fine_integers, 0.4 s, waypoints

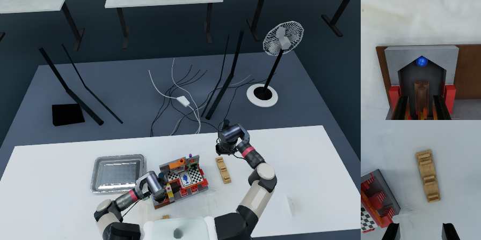R 463 -307 237, -1 0 -100, -8 -100 0, 47. L 295 107 60, 1 -4 -100, 96 26 0, 28. Camera -96 -14 1426, 57 -3 -82, -8 -100 -2
46335,-30746,23690,-31349,1240,166,4749,29511,10726,5979,18841,24712,-470,2777

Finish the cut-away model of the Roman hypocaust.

46308,-30707,23644,-31352,1222,181,4798,29455,11492,8587,18902,24628,-429,4788
